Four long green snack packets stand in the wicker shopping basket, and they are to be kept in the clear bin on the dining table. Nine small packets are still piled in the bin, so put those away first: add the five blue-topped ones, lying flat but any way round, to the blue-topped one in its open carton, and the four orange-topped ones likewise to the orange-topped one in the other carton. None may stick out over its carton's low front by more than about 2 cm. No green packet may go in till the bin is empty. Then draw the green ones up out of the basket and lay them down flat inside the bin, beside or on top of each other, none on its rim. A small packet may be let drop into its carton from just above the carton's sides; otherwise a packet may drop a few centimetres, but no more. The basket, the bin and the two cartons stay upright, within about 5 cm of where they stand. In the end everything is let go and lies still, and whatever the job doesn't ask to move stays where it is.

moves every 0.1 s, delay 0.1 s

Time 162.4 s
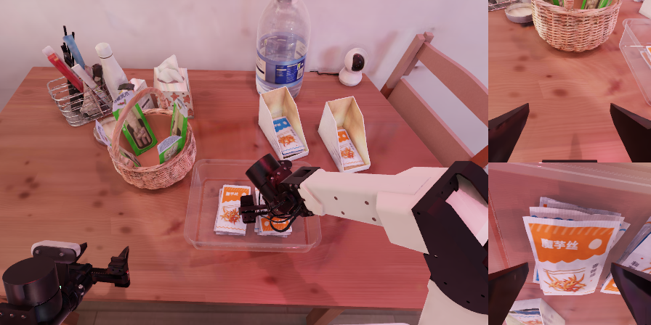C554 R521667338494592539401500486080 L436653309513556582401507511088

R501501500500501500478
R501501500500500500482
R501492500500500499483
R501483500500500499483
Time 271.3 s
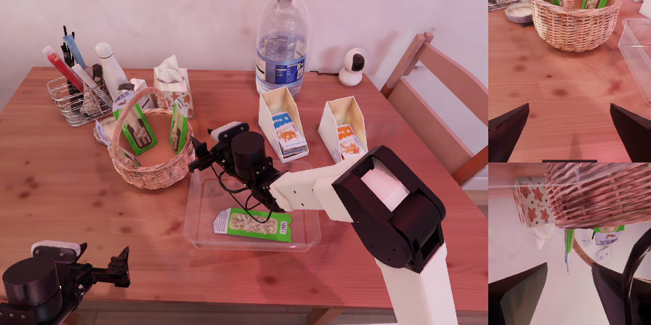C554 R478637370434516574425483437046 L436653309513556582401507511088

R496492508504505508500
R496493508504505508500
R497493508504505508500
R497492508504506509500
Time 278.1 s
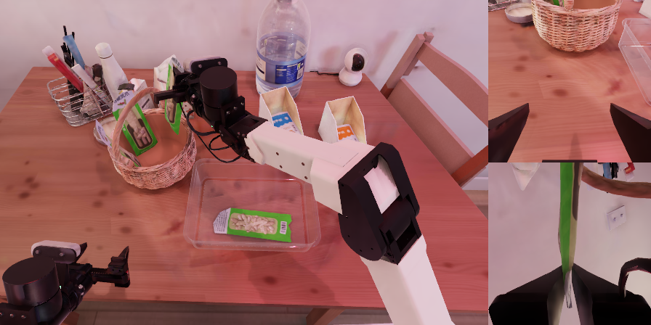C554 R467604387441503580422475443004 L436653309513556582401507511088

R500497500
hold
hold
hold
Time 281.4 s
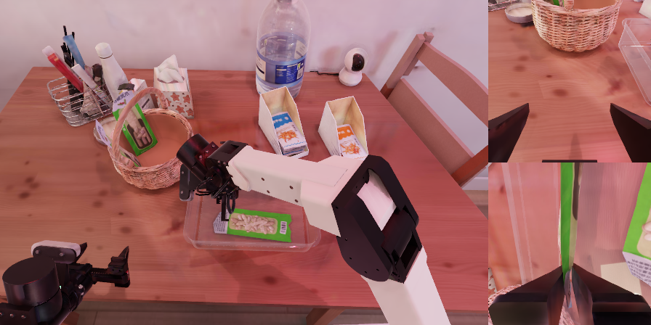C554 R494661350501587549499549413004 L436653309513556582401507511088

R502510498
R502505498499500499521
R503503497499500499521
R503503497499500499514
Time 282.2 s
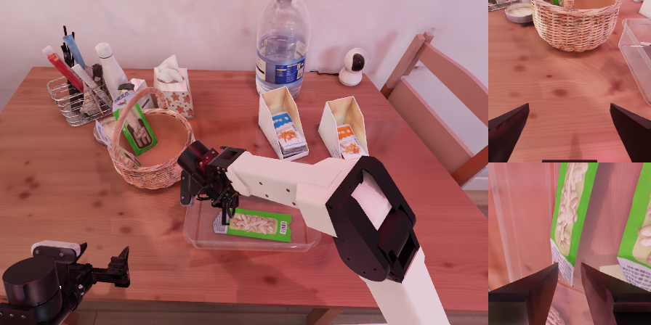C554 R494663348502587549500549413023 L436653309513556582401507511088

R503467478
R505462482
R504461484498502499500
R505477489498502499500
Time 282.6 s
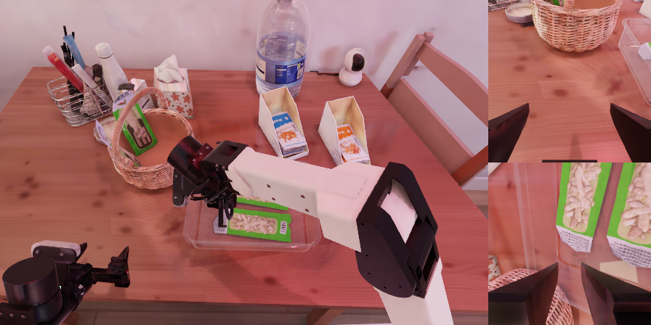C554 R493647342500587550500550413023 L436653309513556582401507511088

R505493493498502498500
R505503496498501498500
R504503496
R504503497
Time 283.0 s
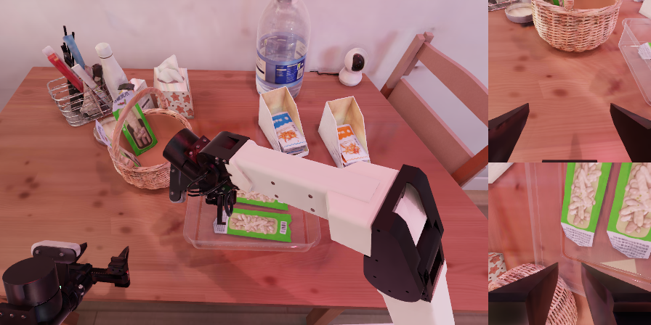C554 R494645341501587549500549413023 L436653309513556582401507511088

R503502497
R503501497
R503502497
R503502497
R503501497
R503501497
R503501497
R503501497
R503502497
R502501497
R502501497
R503501497
R503501497
R502501497
R502501497
R503501497
R503501497
R502501497
R502501497
R503501497
R515496494499505504509 L498499503501502500500
R528490491499510509509 L496497507502503499500
R534488491499513512513 L497495510503506499500
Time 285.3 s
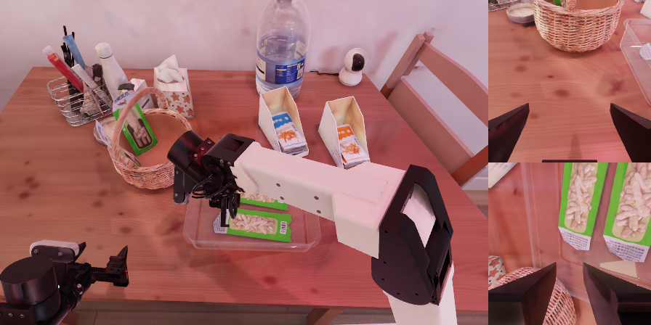C554 R497644339501587549496549413029 L435653310513555582401507511088

R533492491499513513508 L499494510504507499500
R533497489499512513512 L499493511505508499500
R533497490499512513509 L498492512505507499500
R532496490499512513513 L497492512505508499500
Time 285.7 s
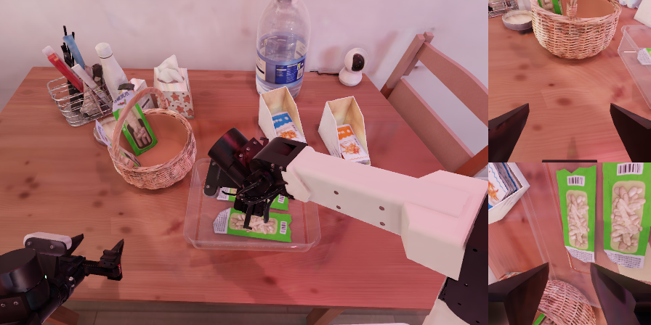C554 R511641336496586550476548416045 L433652314519553583402509517088

R532497490499512513509 L497491513505508499500
R532497490499512513512 L497490514506509499500
R533497490500512513509 L496489515507509499500
R533498490500512513513 L495489516507510499500
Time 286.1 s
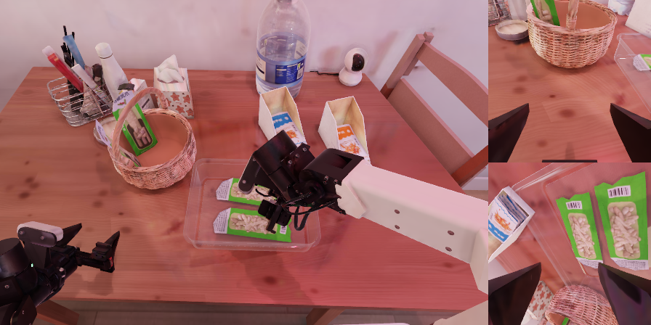C554 R523638333490585552456544421061 L431650318526549583404510525088

R532498490499512513509 L495488517507510499500
R532498490499512513512 L494487520508511499500
R532498489499511513508 L493487521509512498500
R532498489499511513512 L491486525510514498500
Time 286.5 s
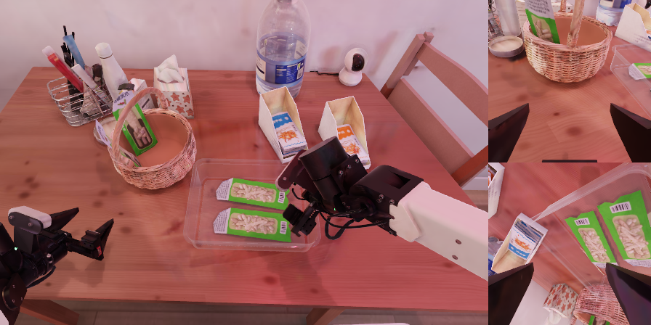C554 R538636330485582556436535431079 L427646326538541583408511537088

R532498489499511513509 L490484527511516497500
R532498489499511513505 L489483529511517497500
R531499489499511513500 L490484529511517497500
R530499489499510513500 L491485529511517496500
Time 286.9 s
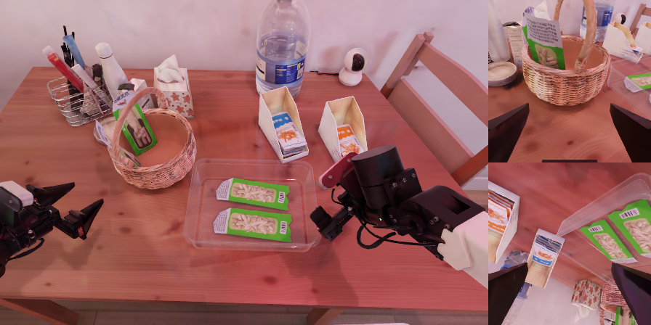C554 R550635328482579559424527441087 L423642337553531579416510553088

R530499489499510513500 L491485529511517496500
R527499489499509512500 L492485530511517496500
R522500489499507510500 L494488527510516495500
R512501491499503507500 L498493517506512496500
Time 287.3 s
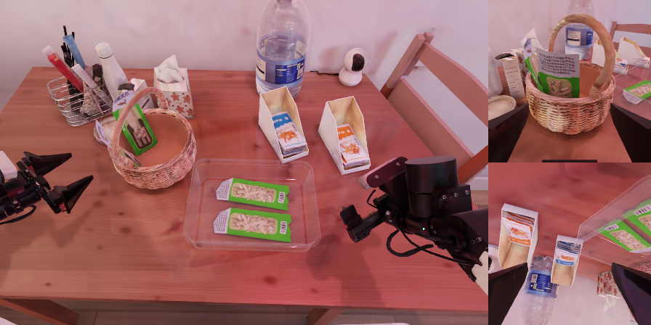C554 R562633325480575563413515454087 L419635350569518570428504569088

R510502492499503506500 L503496513504510496500
R512501492499503506500 L506497514504510496500
R509502493498502505500 L505499510503507497500
R507502493498502505500 L503500503502504498500
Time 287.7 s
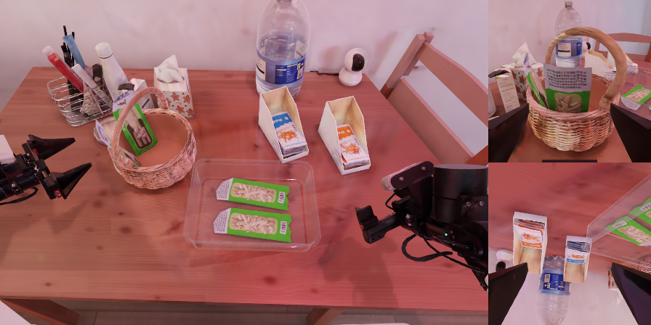C554 R568633324478573565409509459087 L419633356577511562437501578088

R507502492499502505500 L502500500
R505502493499502504500 L502501499
R504501494499501504500 L501501499
R504501494499501504500 L501502499
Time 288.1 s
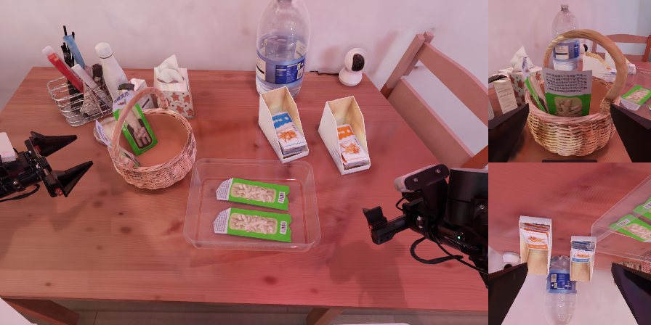C554 R571632323478572566407506463087 L419633357578510561439499579088

R503502494499501504500 L502502498
R503502494499501504500 L502502498
R503501494499501504500 L502502499
R502501495499500503500 L502502499
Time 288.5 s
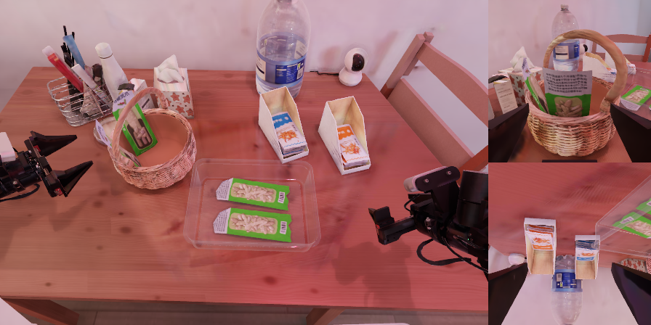C554 R574632322478571567406502466087 L419633357579510561439499579088

R501502495499500503500 L501502498
R499502495 L501503498
R497502496 L502503498498501498500
R497502496 L502502498
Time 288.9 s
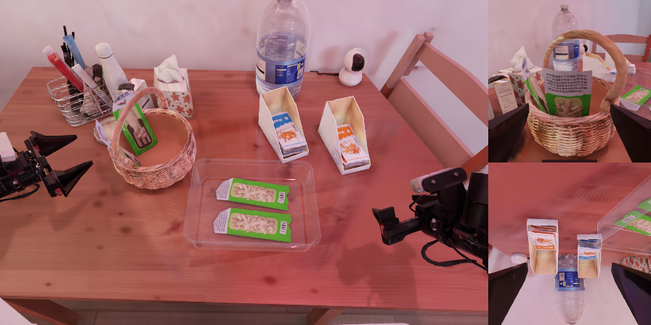C554 R575632322477571567406501467087 L419633357579510561439499579088

R497502496 L502502499
R497502496 L501502499
R497502496 L501502499
R497502496 L501502499
R497502496 L501502499
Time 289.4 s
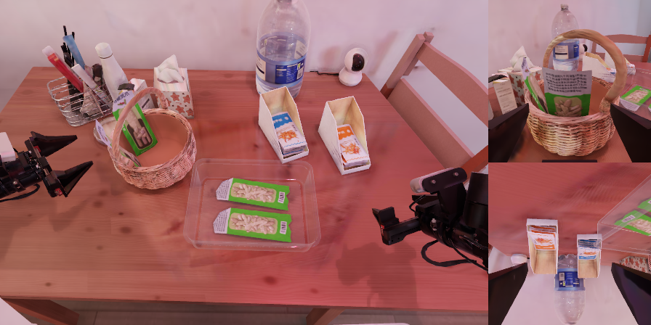C554 R575632322477571567406501467087 L419633357579510561439500579088

R498502497 L501502499
R499501499 L502502499
L502502499
L501502499
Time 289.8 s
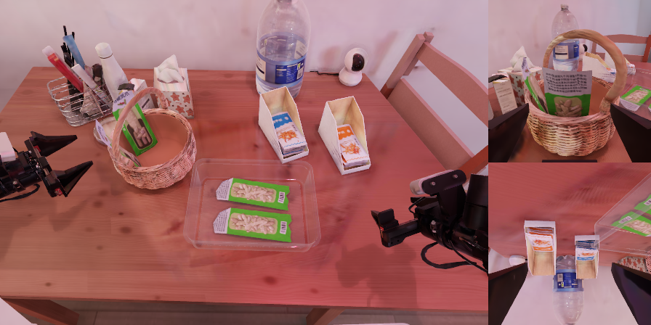C554 R575632321476571566406500466087 L419633357579510561439500579088

L501502499
L501502499
L501502499
L501502499
L502502499
L502503498
L501503498
L501503499
L502502499
L501502499
L501502499
L501502499
L501503499
L512504507
L523505515
L526505521
L523505521
L518506517498498498500
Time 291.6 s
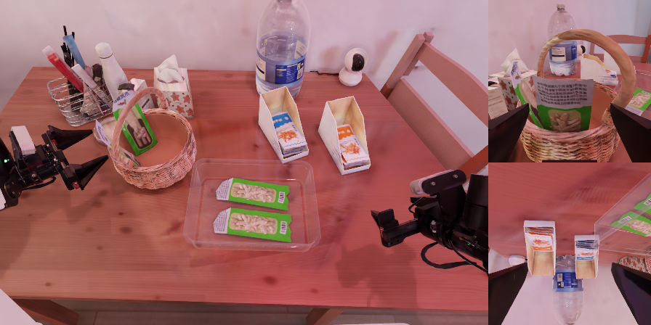C554 R575632321476571566406500466087 L427633362580509560440499580088

L514506514498498499500
L509505509
L505504506
L502504503498499499462
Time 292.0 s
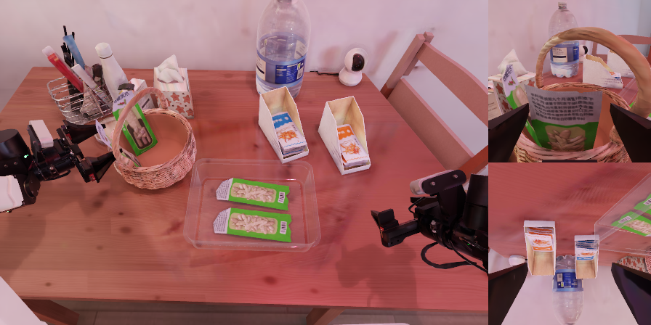C554 R575632321476571566406500466087 L433634367579509561439499579088

L501504502498500499462
L500504501498500499476
L500505500498500499484
L500499500498500499485
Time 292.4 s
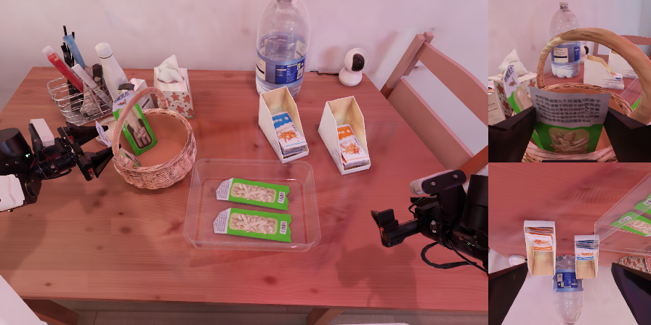C554 R575632321476571566406500466087 L433634367579509561439499579066

L500493500498500499485
L499479499
L497468498
L495459497
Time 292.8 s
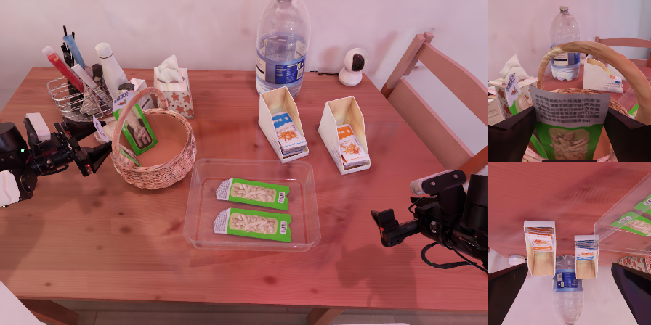C554 R575632321476571566406500466087 L433628367579509561439500579066

L493456495
L493456494
L493459494497501499490
L496478496497501498490
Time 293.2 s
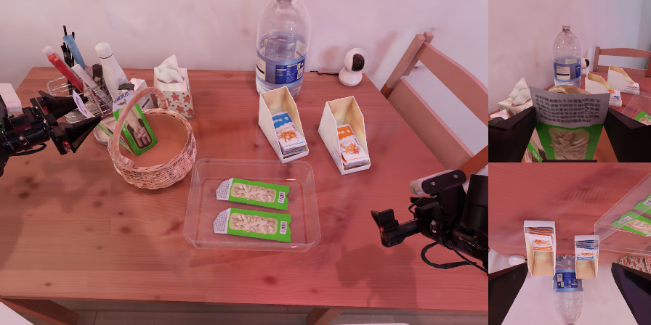C554 R575632321476571566406500466087 L430609366578509562438499578066

L500496497498501498490
L501504499
L500503499
L500502499
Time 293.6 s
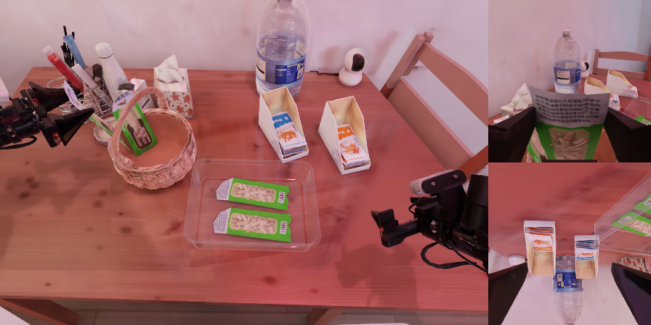C554 R575632321476571566406500466087 L429605366578509562438500578066

L500502499
L501503499
L501503499
L500502499
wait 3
L501502499
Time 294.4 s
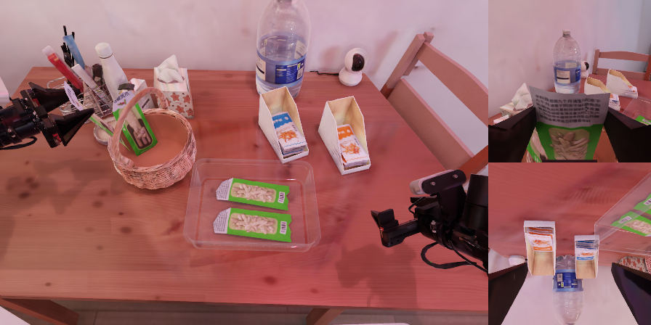C554 R575632321476571566406500466087 L429605366578509562438500579066

hold
hold
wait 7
L489492495494495498490
L479484490489489497490
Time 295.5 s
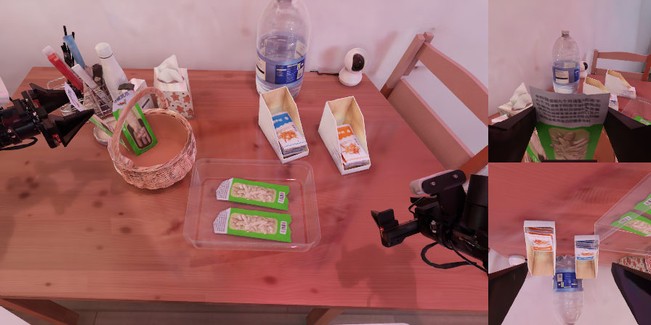C554 R575632321476571566406500466087 L429606365578509561438502579066

L473478486486484496490
L473479485486483496490
L475482482485483495490
L478482480485483495490
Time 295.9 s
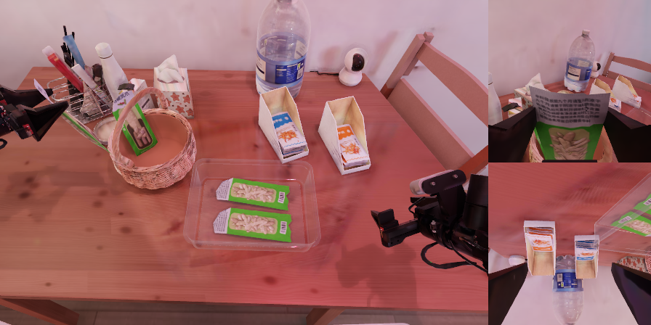C554 R575632321476571566406500466087 L419598360567516572426518565066

L495492478485484496490
L511502477484484496490
L522512484484483495490
L525517490485482495490
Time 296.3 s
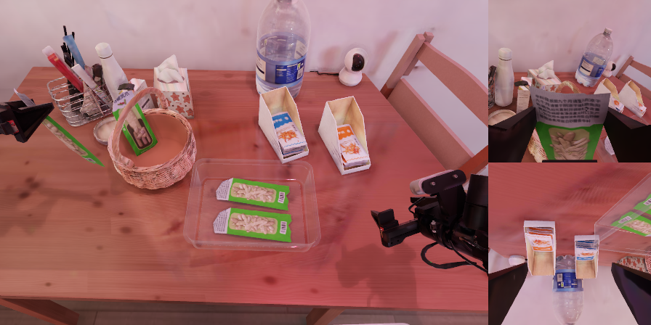C554 R575632321476571566406500466087 L419596351553528580416533544066

L525518496486482496490
L524516498487482497490
L523517499487481497490
L523517499487481496490
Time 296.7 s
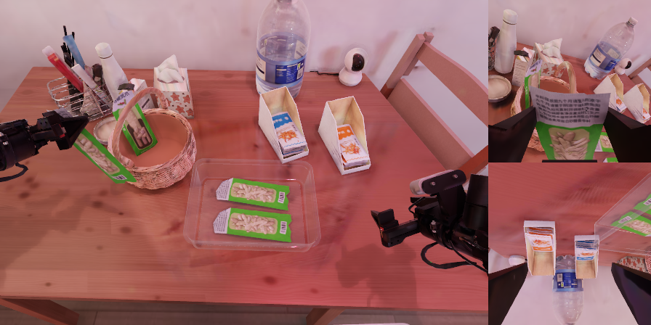C554 R575632321476571566406500466087 L431604348539541582413544520066

L523518499486481496490
L523518498486480496490
L523518498487480496490
L522516498488480496490
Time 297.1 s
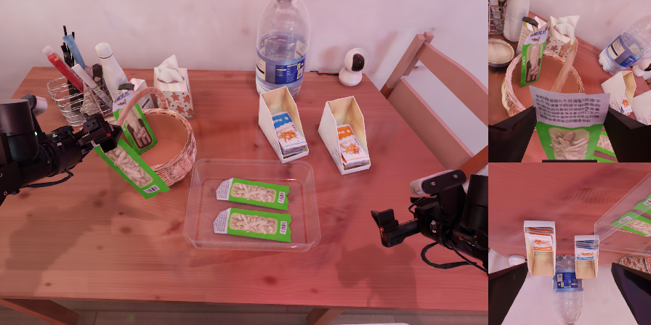C554 R575632321476571566406500466087 L443612347526556579414550493066

L522515498488480496490
L522514497488480497490
L522515496487480497490
L522516496487480496490
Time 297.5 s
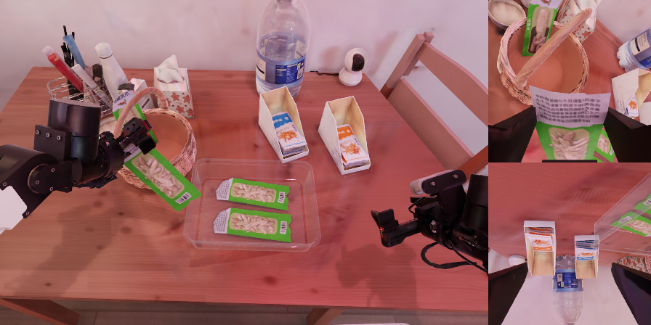C554 R575632321476571566406500466087 L455620345514569571421550466066

L522516495488480496490
L523516495488480497490
L523515494488480497490
L523516493487481497490
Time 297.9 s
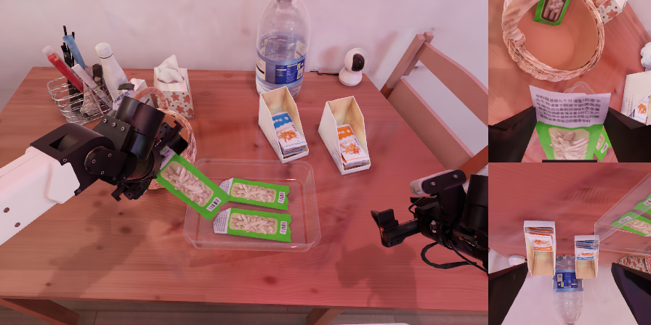C554 R575632321476571566406500466087 L466628342504581558433546441066

L522517492487481497490
L522517492488481497490
L523517491488481498490
L524517490487482497490
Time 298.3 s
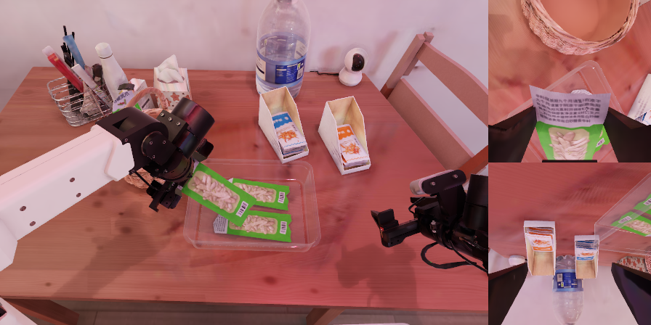C554 R575632321476571566406500466087 L478635339498591542450536421066

L524518488486482497490
L523518487486482497490
L523519486486483497490
L523521487486483497490
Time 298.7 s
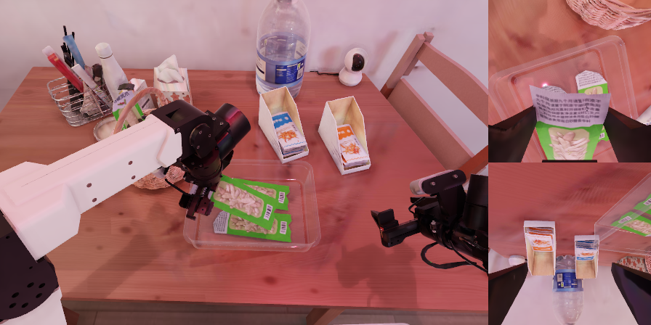C554 R575632321476571566406500466087 L490644334497598522473520406066

L521523488486483497490
L520525488486483498490
L513525491489486499490
L508525493492490499490
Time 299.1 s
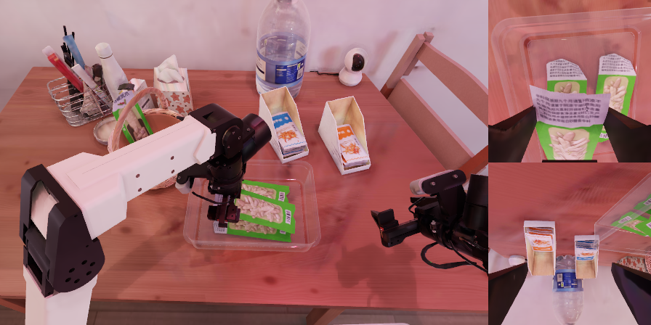C554 R575632321476571566406500466087 L498652330499600505491505401066

L502520497496494500506
L499518500
L496515502
L495514502
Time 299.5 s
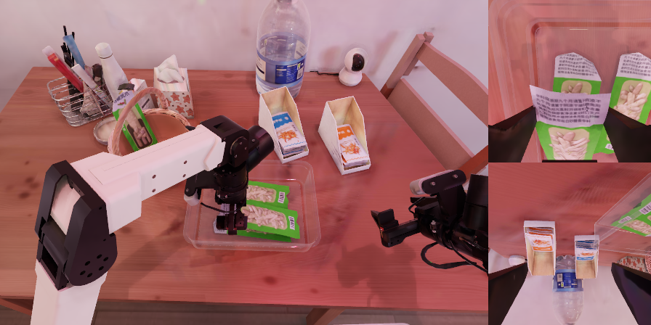C554 R575632321476571566406500466087 L500660328500600499498499400067

L494514502
L494513502
L495508502501501502514
L494504502501501503511
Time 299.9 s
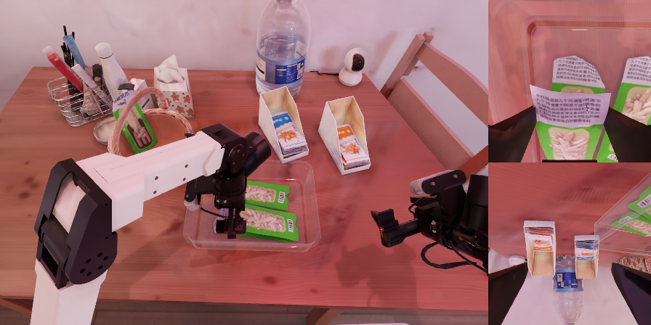C554 R575632321476571566406500466087 L500664328501600499499499400069

L494502502501501503506
L494502502501501503500
L494493502501501503500
L494483502501501503500
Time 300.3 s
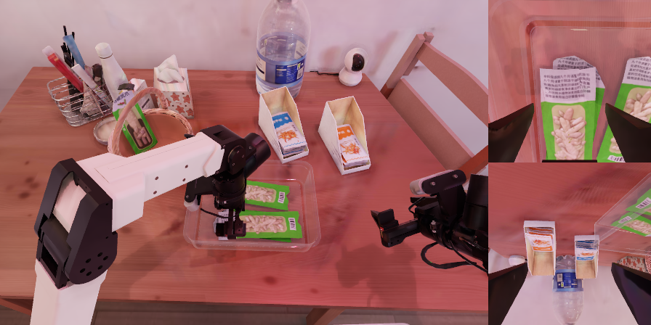C554 R575632321476571566406500466087 L500664328501600499499499400077

L499465501501501503500
L503452499501501503500
L500468497500501504500
L494492495498500505500
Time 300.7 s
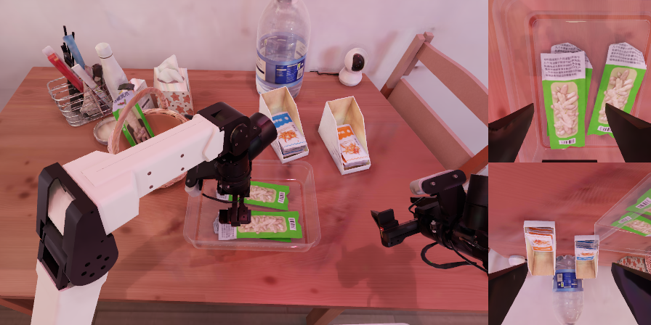C554 R575632321476571566406500466087 L503650330504600501498501400077

L492503498499500505500
L493502500500500504500
L494501501500500504500
L494501501501500503500
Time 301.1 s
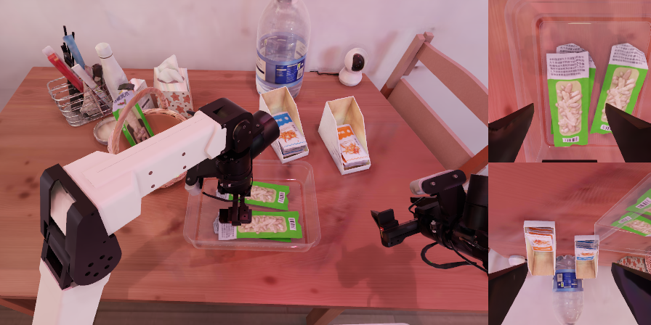C554 R575632321476571566406500466087 L503650329502600499498499400077

L494501501501500503500
L494500501501500503500
L495499502501500503500
L495499502501500503500
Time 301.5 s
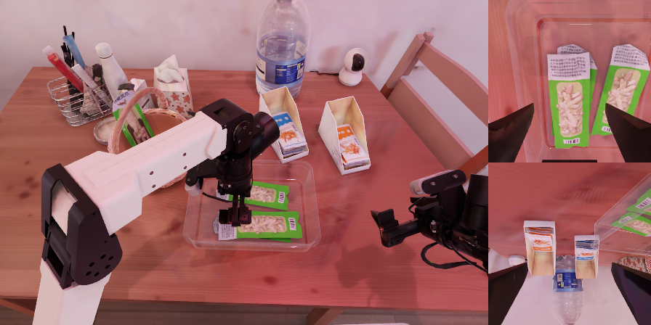C554 R575632321476571566406500466087 L503650328501600499498499400077

L494500501501500503500
L494501501501500503500
L494501501501500503500
L494500501501500503500
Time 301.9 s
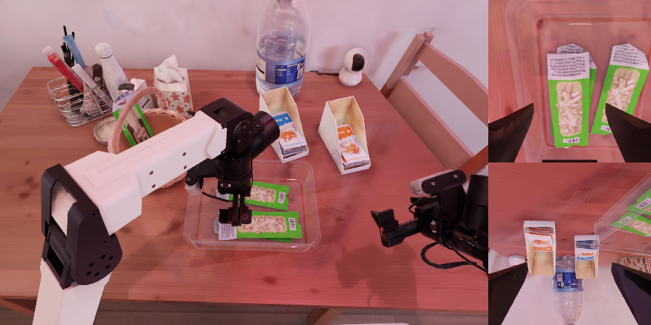C554 R575632321476571566406500466087 L503650328501600499498499400077

L494500502501500503500
L495500502501500503500
L494500501501500503500
L494500501501500503500
L494500501501500503500
L494500501501500503500
L494500501501500503500
L495500501501500503500
L495500502501500503500
L494500502501500503500
L494500501501500503500
L494500501501500503500
L494500501501500503500
L482497504507505505500
L470494506513510507500
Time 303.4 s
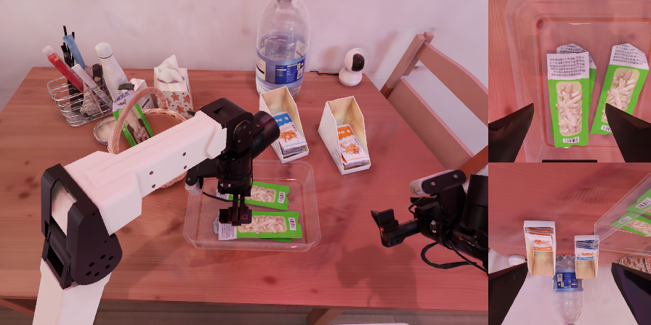C554 R575632321476571566406500466087 L502650328501600500497500400077

L464490511518514508493
L465490513519515508493
L465491513519515508493
L465490513519515508500
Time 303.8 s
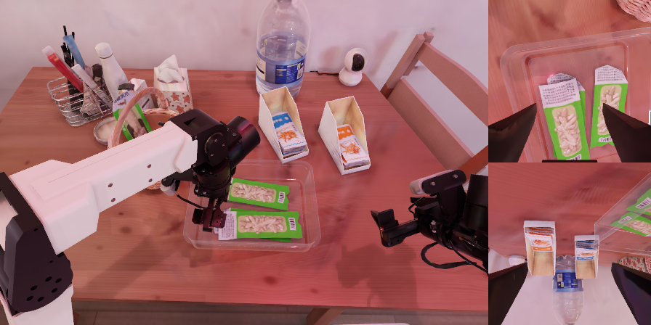C554 R575632321476571566406500466087 L490647330496598519482518403071

L465490513519515508495
L465490513519516508500
L465490512519515508495
L466489512519515508500
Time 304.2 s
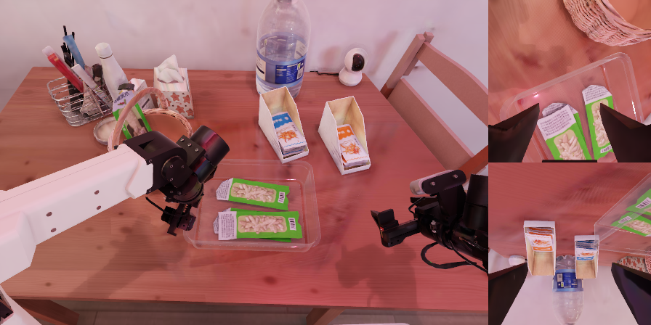C554 R575632321476571566406500466087 L478645332496592540463535414065

L466489512519515508494
L466489512519515508500
L466490511519515509495
L466490510519515509500
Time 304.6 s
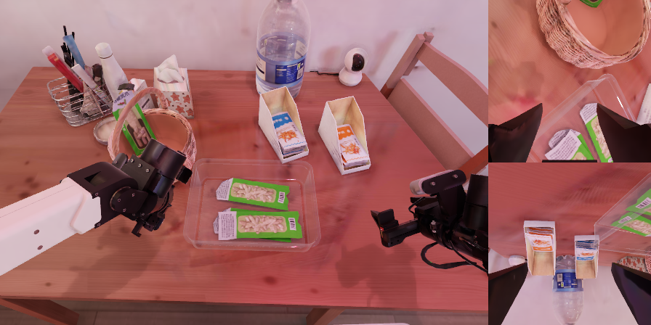C554 R575632321476571566406500466087 L465643335500581559446549432058

L467490509519515508495
L469491509519515507500
L471492508519515508494
L472493506518515508500
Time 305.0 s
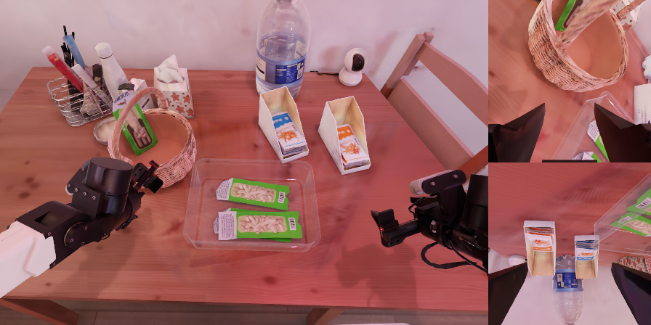C554 R575632321476571566406500466087 L452642337506567574433557454052

L475493506517514507495
L478493506515513506500
L481493508514511506500
L482493508514510506500
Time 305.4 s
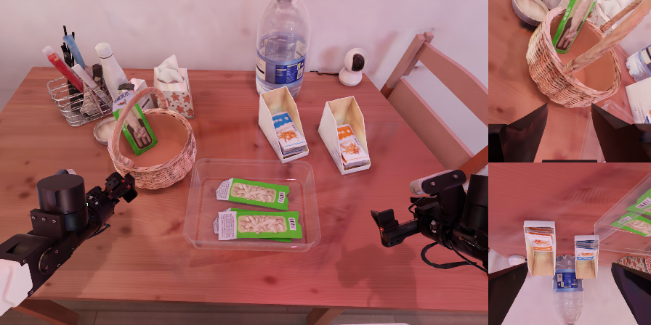C554 R575632321476571566406500466087 L442641338514553583424560475047

L483493509513510505500
L484492510513509505500
L485492511513509505500
L485492512513509506500
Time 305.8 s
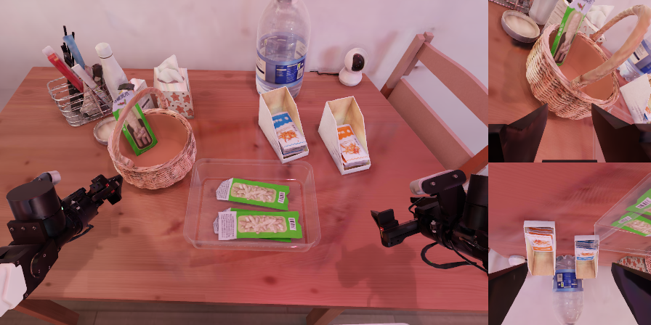C554 R575632321476571566406500466087 L435641341522543588420559491047

L486491514513510506500
L486490515513510506500
L486490517514510506500
L486488520516510506500
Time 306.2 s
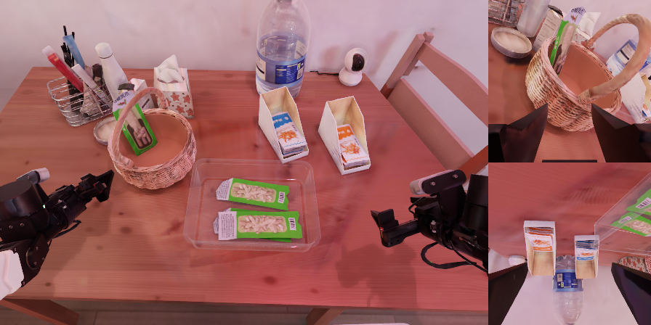C554 R575632321476571566406500466087 L430641346531534589418557507047

L486487523518512507500
L486486525519513508500
L486486527519513508500
L487486529520514508500
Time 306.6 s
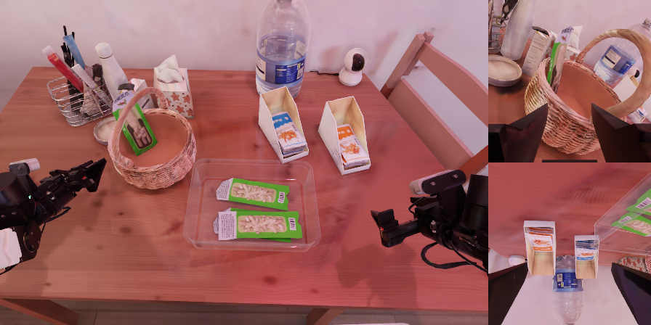C554 R575632321476571566406500466087 L425639355543519588418549529047

L488487529520514508500
L490488528519514508500
L494491517513508506500
L496493515509505504500
